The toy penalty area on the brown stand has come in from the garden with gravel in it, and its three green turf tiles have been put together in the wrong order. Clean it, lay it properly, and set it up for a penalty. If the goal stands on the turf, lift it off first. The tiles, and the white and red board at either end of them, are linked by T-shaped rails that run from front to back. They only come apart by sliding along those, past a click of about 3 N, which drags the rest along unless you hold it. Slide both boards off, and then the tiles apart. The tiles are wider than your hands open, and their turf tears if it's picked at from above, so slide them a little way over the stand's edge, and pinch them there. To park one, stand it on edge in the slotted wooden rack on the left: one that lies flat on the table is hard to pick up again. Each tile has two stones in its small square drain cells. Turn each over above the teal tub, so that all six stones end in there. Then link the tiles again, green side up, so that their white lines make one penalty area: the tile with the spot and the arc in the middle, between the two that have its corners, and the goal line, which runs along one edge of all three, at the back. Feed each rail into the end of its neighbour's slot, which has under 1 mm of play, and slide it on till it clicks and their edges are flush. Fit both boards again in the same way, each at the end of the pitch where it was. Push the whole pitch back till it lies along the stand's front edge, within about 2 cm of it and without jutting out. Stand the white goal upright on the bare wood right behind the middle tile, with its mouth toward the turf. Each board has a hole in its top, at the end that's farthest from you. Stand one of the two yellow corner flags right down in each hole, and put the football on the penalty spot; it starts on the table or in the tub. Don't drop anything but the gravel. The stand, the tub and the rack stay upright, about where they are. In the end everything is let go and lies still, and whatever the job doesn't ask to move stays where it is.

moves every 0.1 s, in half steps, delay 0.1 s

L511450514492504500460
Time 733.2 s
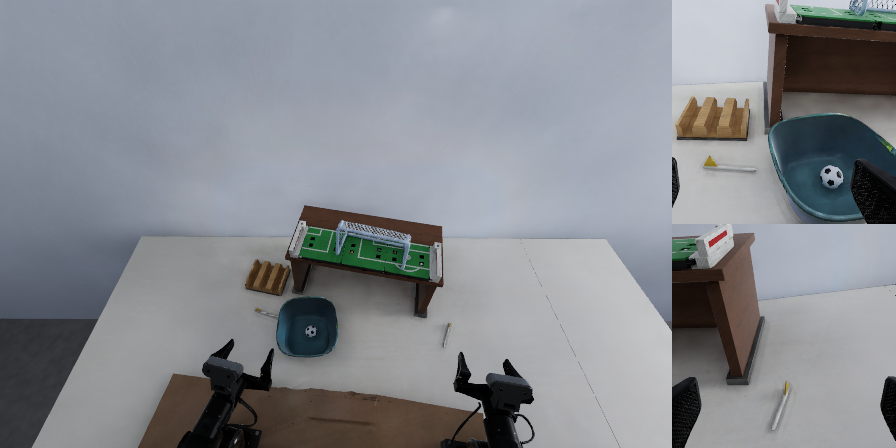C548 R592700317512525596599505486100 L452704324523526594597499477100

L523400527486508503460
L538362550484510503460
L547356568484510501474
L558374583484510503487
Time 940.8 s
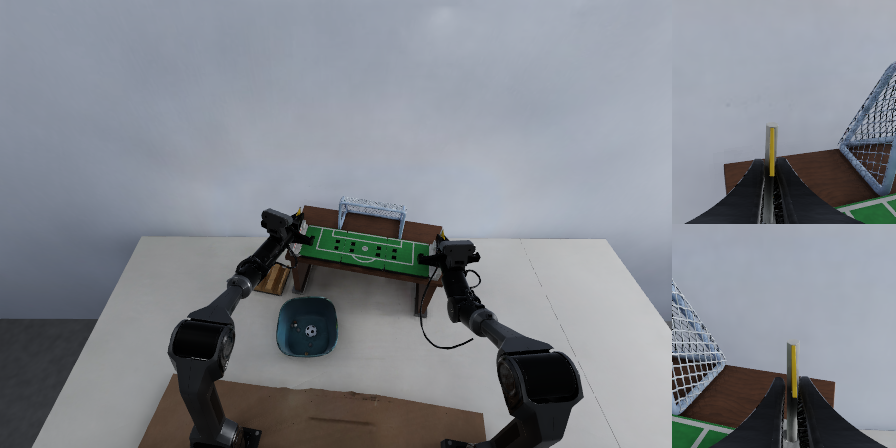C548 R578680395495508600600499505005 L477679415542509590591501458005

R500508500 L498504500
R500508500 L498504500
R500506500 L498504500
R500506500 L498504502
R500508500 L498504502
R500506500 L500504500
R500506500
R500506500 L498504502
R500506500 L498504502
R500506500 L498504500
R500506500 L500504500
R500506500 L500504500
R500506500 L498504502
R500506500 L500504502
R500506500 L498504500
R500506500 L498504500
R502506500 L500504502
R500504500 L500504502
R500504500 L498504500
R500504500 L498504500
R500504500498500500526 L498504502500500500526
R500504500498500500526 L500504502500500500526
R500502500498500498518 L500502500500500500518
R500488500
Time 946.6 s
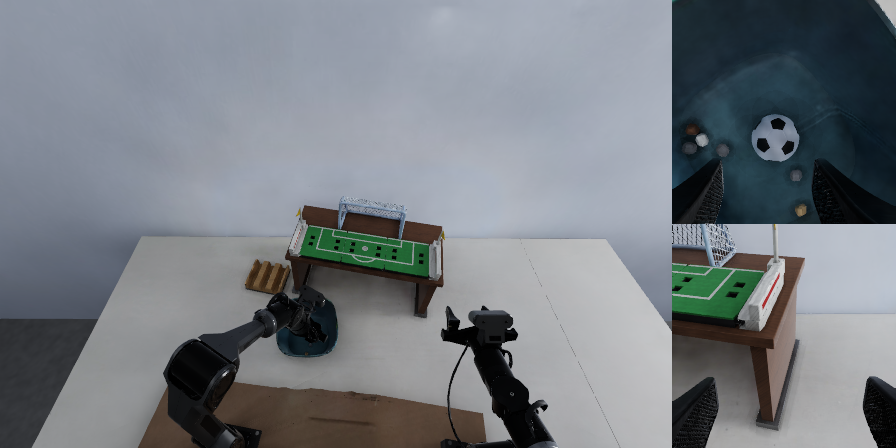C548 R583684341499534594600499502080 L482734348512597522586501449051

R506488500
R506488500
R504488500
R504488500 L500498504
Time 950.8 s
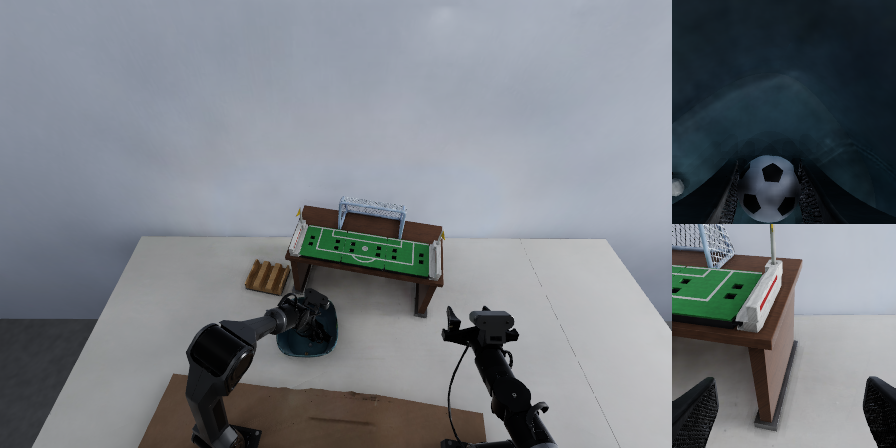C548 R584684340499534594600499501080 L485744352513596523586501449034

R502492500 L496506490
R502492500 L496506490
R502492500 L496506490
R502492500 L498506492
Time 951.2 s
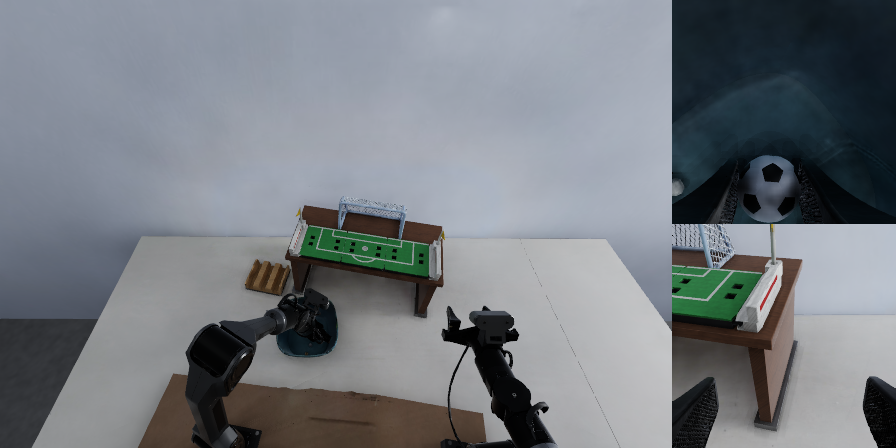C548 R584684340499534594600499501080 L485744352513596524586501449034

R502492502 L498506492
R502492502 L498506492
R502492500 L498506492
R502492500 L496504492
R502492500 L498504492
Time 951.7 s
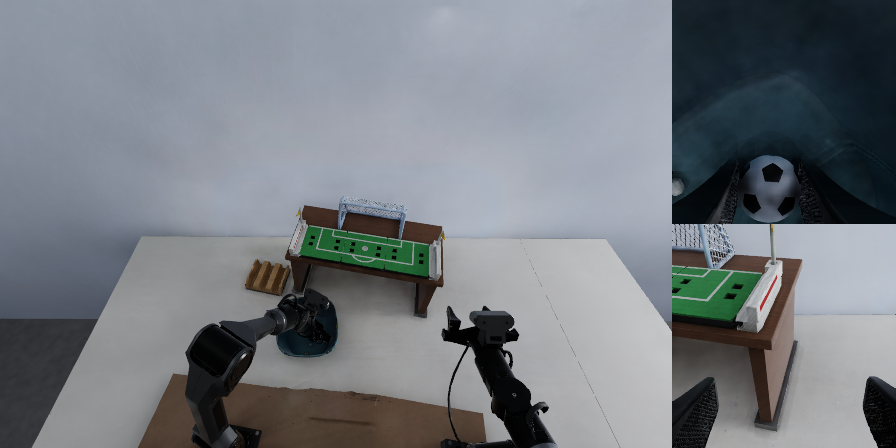C548 R584684340499534594600500501080 L485744352513596524586501449034

R502492500 L498504492
R502492502 L496504492
R502492500 L496504492
R502492500 L496504492
R502492500 L496504492
R502492500 L496504492
R502492502 L496504492
R502492502 L498504494
R502492500 L498504496
R502492500 L498470494
R502492502 L498434492
R502492500 L500404496
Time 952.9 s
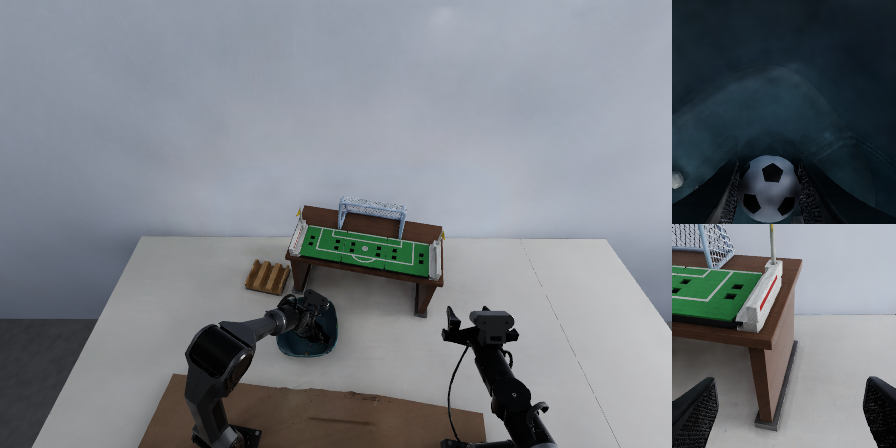C548 R584684340499534594600500501080 L483743349511597520586501449034

R502492500 L509380512508500496490
R502492500 L527368531518502489490
R502492502 L538362536523504485490
R502492502 L558354547533508478490
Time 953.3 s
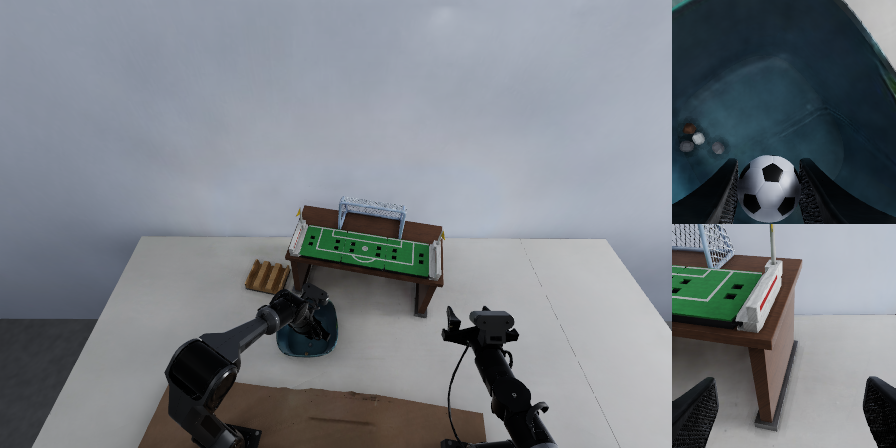C548 R584684340499534594600500501080 L485727349512597522585501447034

R502492500 L573344555541510474490
R502492500 L581338554543512470490
R502492500 L578334550545512468490
R502492502 L577342556543510470490
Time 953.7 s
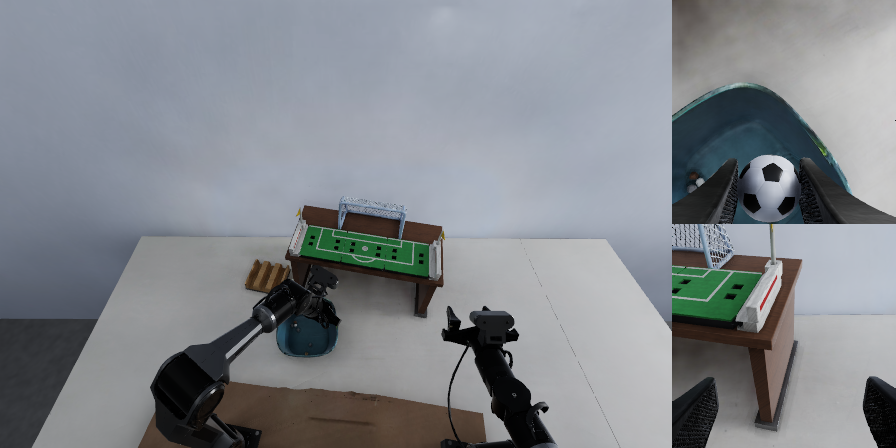C548 R584684340499534594600500501080 L495707355525589537582501443034

R502492502 L579350564539508470490
R502492500 L582366588535504472490
R502492500 L585386606533502474490
R502492500 L588408624529500479490
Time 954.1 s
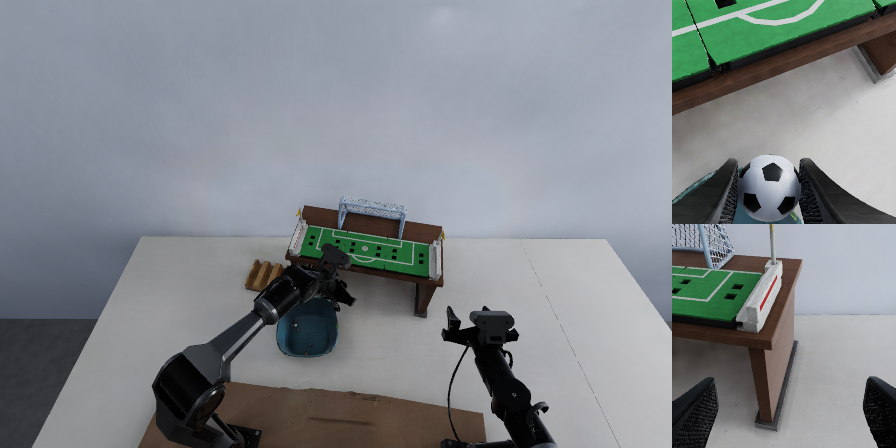C548 R584684340499534594600500501080 L507690367536580549580501440034

R502492500 L588420634529498479490
R502492502 L582432630529498479490
R502492500 L572440623529496479490
R502492500 L548456592523498483490
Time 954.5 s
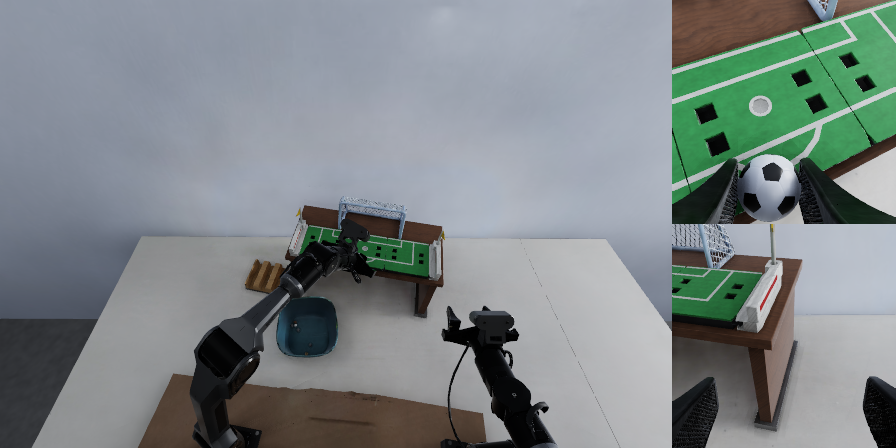C548 R584684340499534594600499501080 L521687385541572556580501440034

R502492502 L529466565519498485490
R502492500 L512476541516498489490
R502492500 L506484532514498489490
R502492500 L503496528512498491490
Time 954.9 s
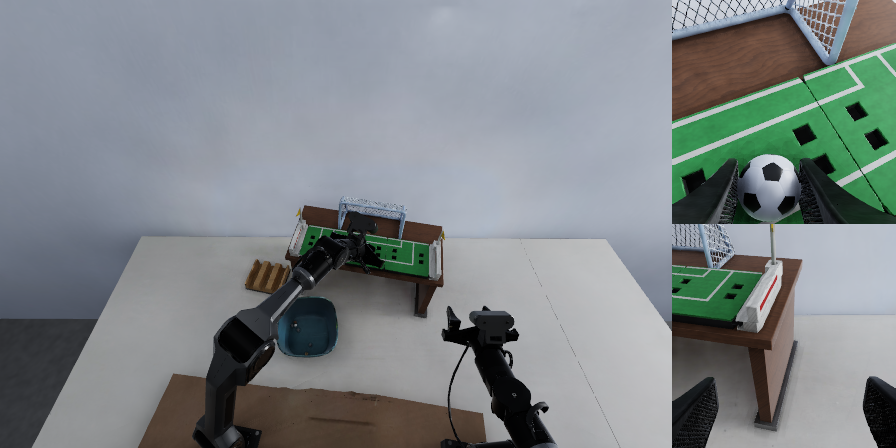C548 R584684340499534594600499501080 L526687391543568559580501440034

R502492500 L501506524510498494490
R502492500 L497506520506498496490
R502492500 L495504516
R502492500 L493504514
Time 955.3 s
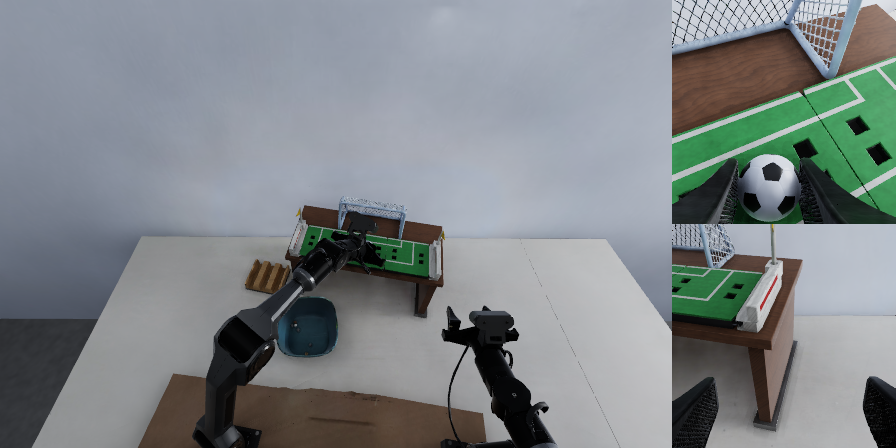C548 R584684340499534594600499501080 L527687393545565562580501440034

R502492502 L493504512
R502494502 L493504512
R502494502 L493506512
R502494502 L493504512
R502494502 L493504512
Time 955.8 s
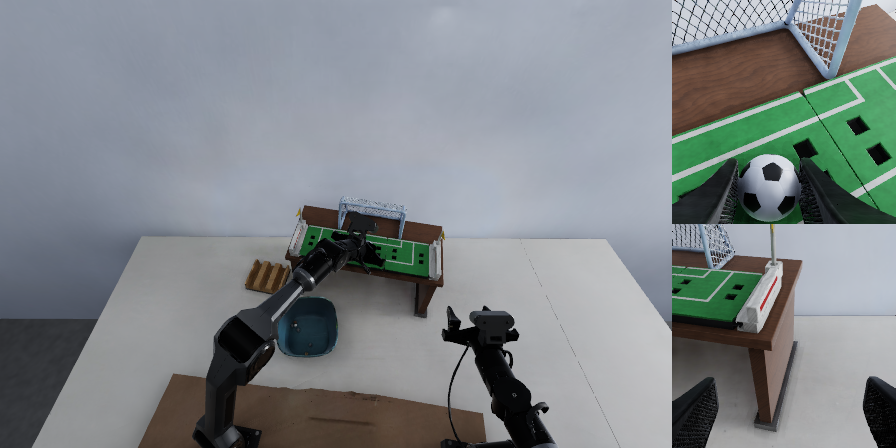C548 R584684340499534594600500501080 L527687393545565562580501440034

R502494502 L493504512
R502494502 L493504512
R502494500 L493504512
R502494500 L493504512
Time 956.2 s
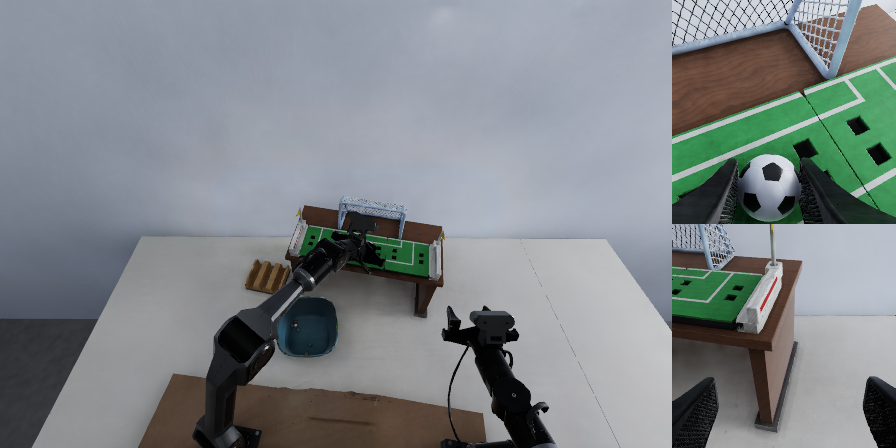C548 R584684340499534594600500501080 L527687393545565562580501440034

R502494502 L493504512
R502494502 L493504512
R502494500 L493504512
R502494500 L494504508
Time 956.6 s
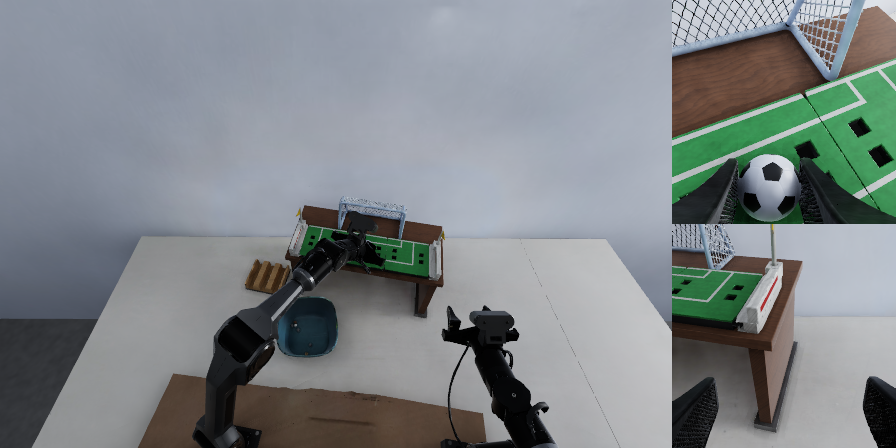C548 R584684340499534594600499501080 L526687393545564562580501441034

R502494502 L494504506
R502494502 L496504506
R502494502 L496504504
R502494500 L496504504
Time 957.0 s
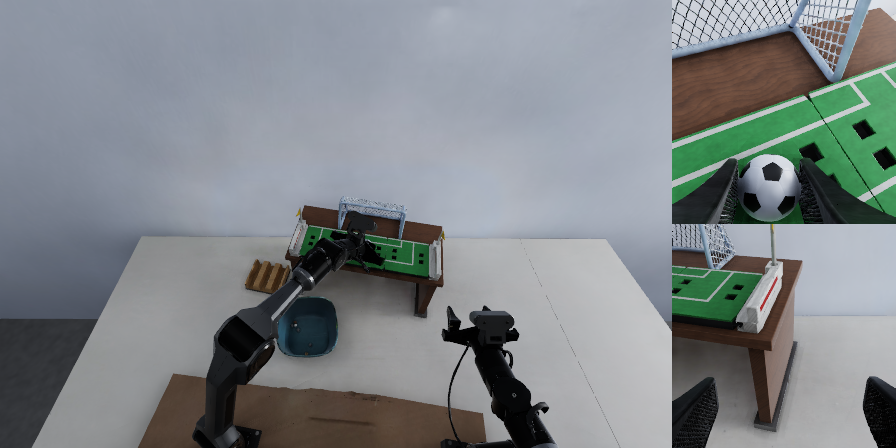C548 R584684340499534594600499501080 L526687394545564562581501441034

R502494500 L498504502
R502494502 L496504502
R502494502 L498504502
R502494502 L498504502
R502494502 L496504502
R502494502 L498504502500500500524
R502494500 L498504502500500500524
R502494502 L498502502500500500519
R502494502 L502484502
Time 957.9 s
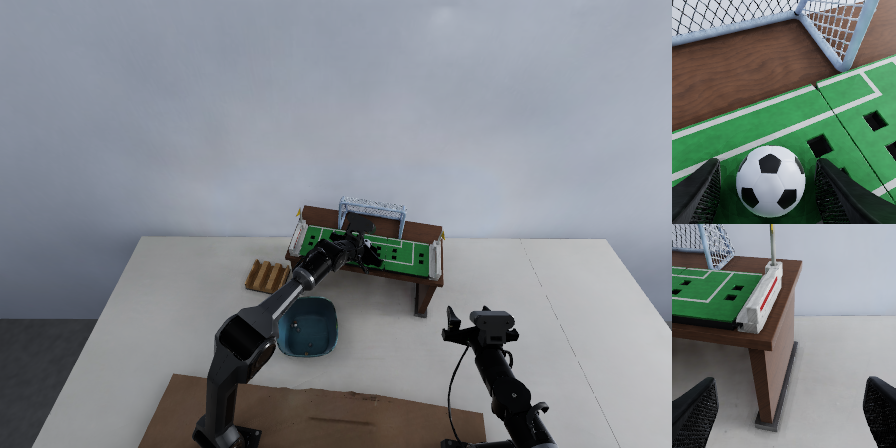C548 R584684340499534594600500501080 L525690394544565561581501441056

R502494500 L504484500
R502494502 L504484500
R502494502 L504484500
R502494500 L493464486
R502494500 L485446473
R502494502 L472432463
R502494502 L464420462504498496500
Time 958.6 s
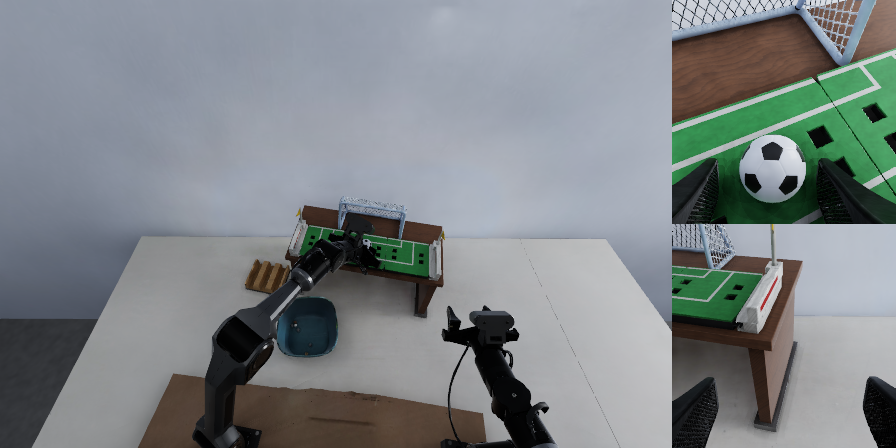C548 R584684340499534594600499501080 L523689391543567560581501441056

R502494500 L430430469498490496500
R502494500 L399448477492484494500
R502494502 L367470478484476495500
R502494502 L353482475480474493500
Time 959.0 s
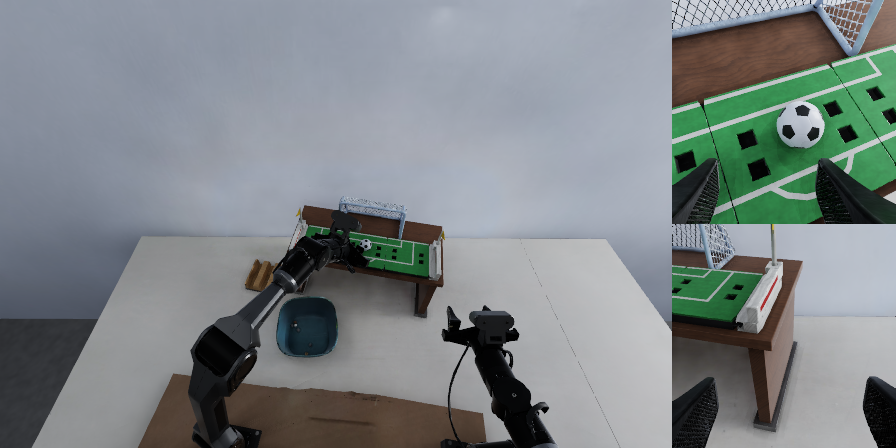C548 R584684340499534594600499501080 L508683387539571559585497447056

R502494502 L352488463478474491500
R502494500 L354492453477474489500
R502494500 L361498441475472487500
R502494502 L367504432473472485500
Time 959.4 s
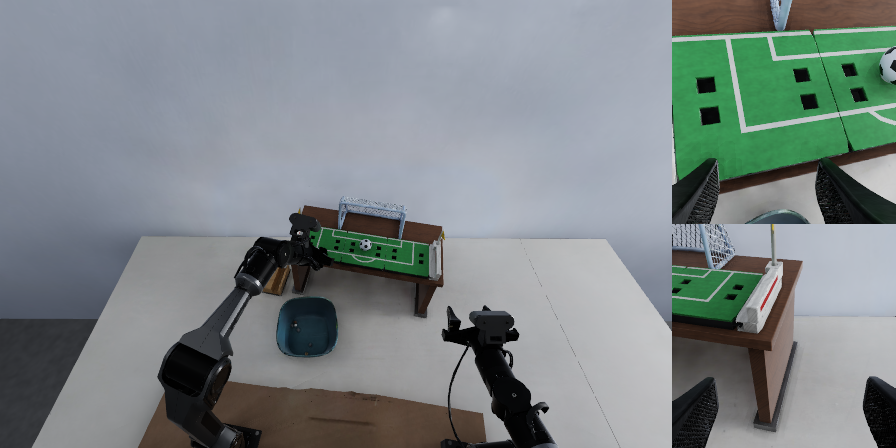C548 R584684340499534594600499501080 L483685380532579553592487464056

R502494502 L374516426471470481524
R502494500 L382524424469470477524
R502494500 L390534417465466470512
R502494502 L396538411460464462500
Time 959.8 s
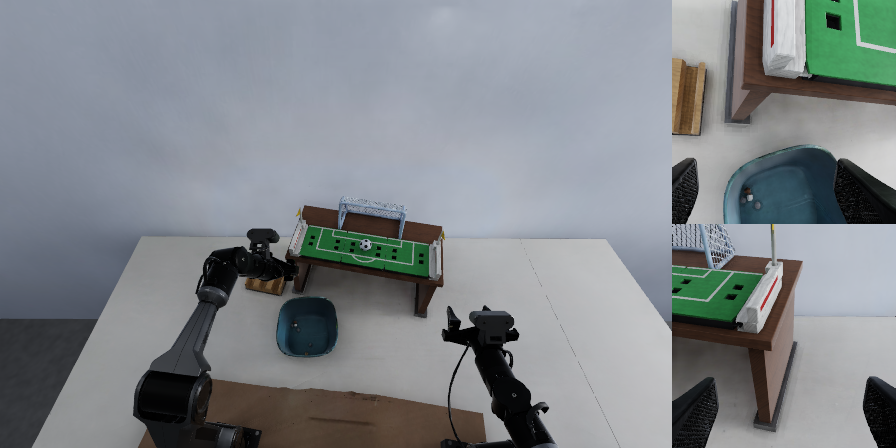C548 R584684340499534594600499501080 L462692368532585541595471487079

R502494502 L437518437475476471500
R502494502 L476496469491490484500
R502494502 L502482492504500496500
R502494500 L506478500506500498500
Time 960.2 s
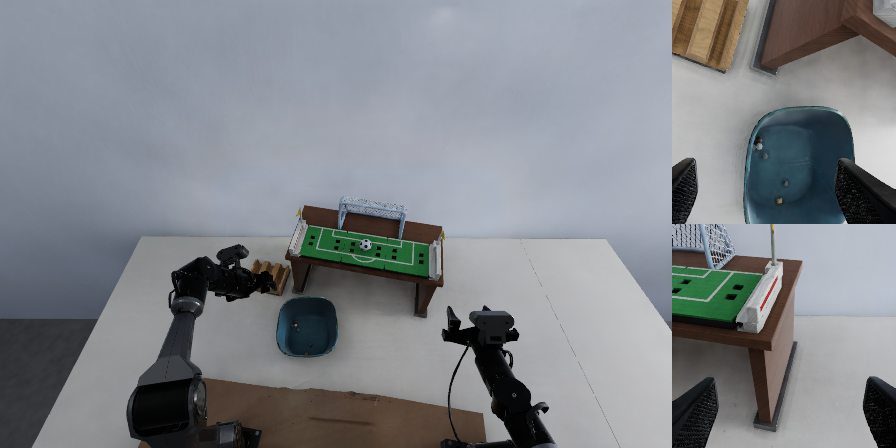C548 R584684340499534594600499501080 L453696360538586534591459502079

R502494502 L506480500506502500500
R502494502 L506480500506502500500
R502494502 L504480500506500500500
R502494502 L504480500506500500500
R502494502 L504480500506500500500
R502494502 L504482500
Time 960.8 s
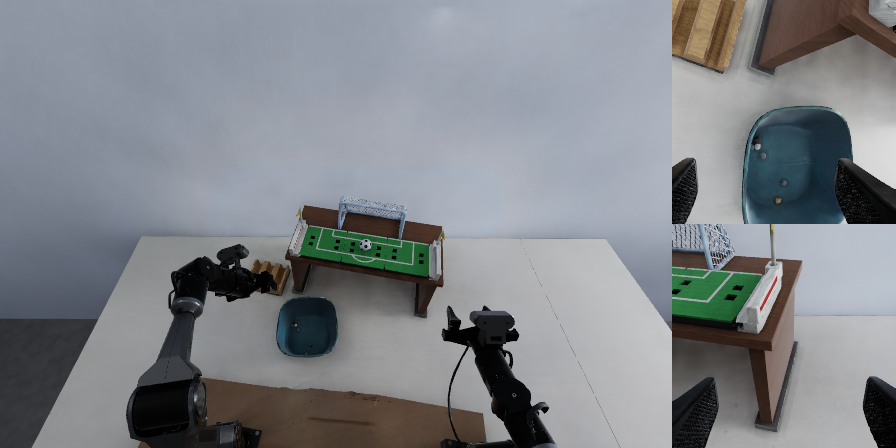C548 R584684340499534594600500501080 L453696360538586534591459502079

R502494502 L504482500
R502494500 L504484500
R502494500 L504488502
R502494502 L504488502
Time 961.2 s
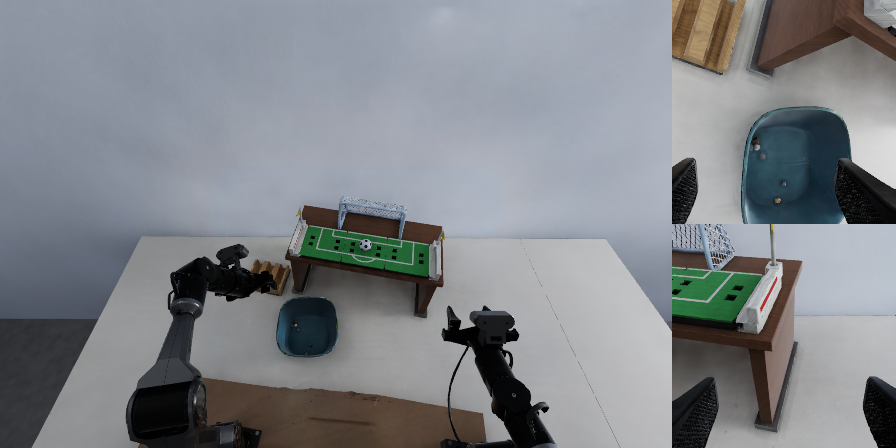C548 R584684340499534594600499501080 L453695360538586534591459501079

R502494502 L504488502
R502494500 L504488502
R502494500 L504488502
R502494500 L502488502
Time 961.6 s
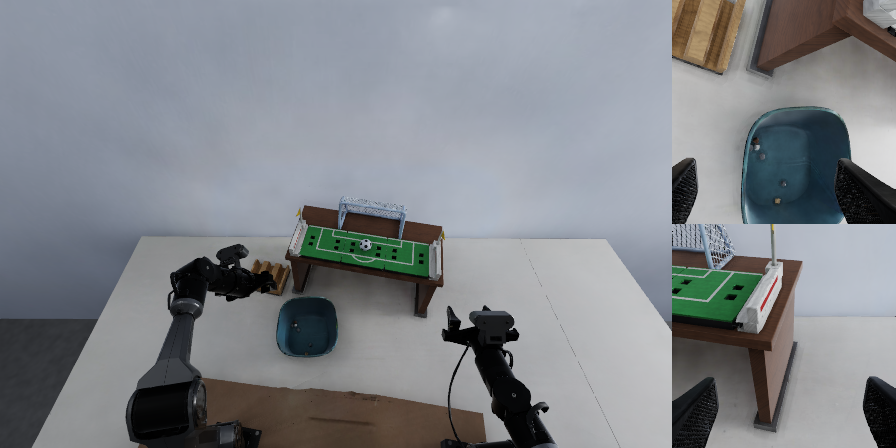C548 R584684340499534594600498501080 L453695360538586535591459501079

R502494502 L500490502
R502494502 L500494502
R502494502 L500494502
R502494502 L500494502
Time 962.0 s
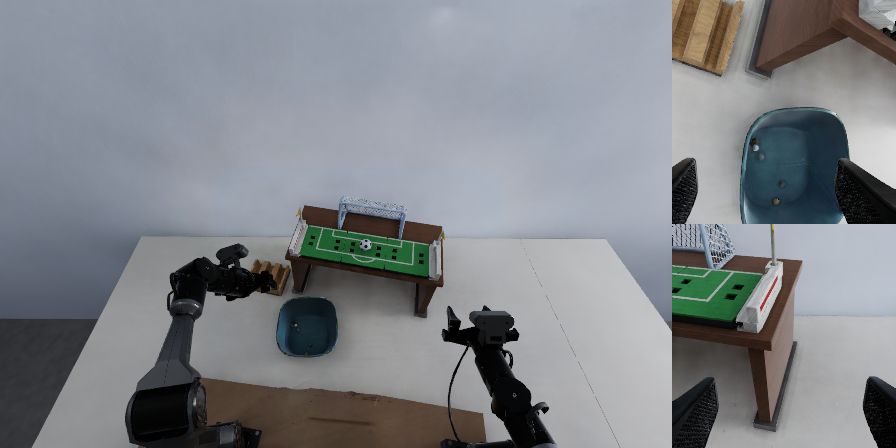C548 R584684340499534594600499501080 L454694360538585535591459501079

R502494502 L500496502
R502494502 L500494502
R502494500 L500494502
R502494502 L500494502
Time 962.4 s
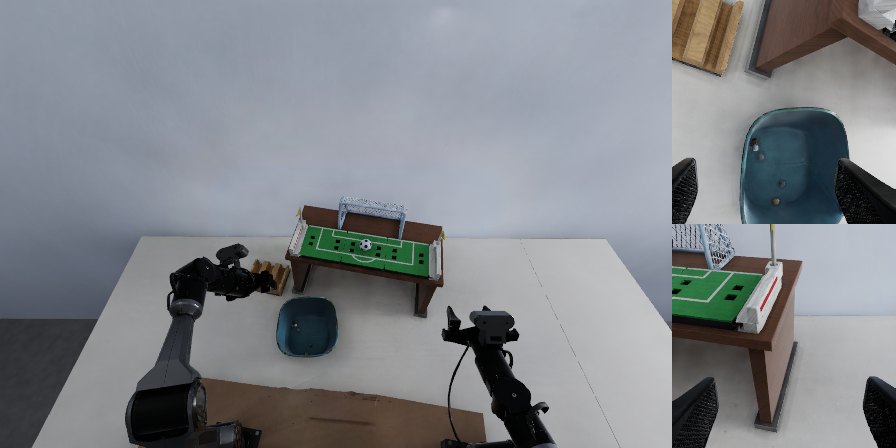C548 R584684340499534594600499501080 L454694360538585535591459501079

R502494502 L500496502
R502494500 L500496502
R502494500 L500496502
R502494502 L500496502
R502494502 L500496502
R502494500 L500496502
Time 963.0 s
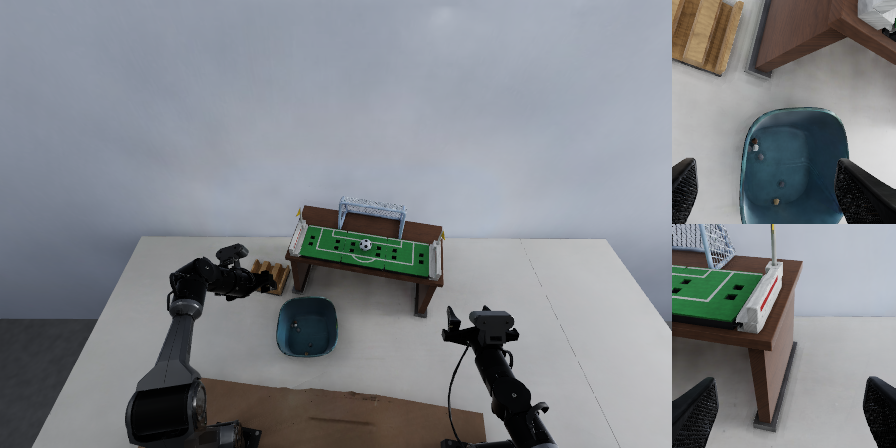C548 R584684340499534594600499501080 L454694360538585536591459501079

R502494500
R502494502
R502494502
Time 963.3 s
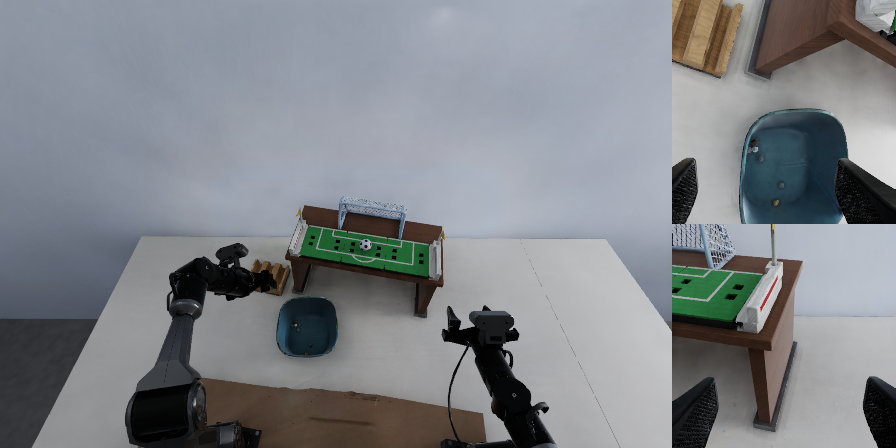C548 R584684340499534594600498501080 L453694360538585536591459501079

done
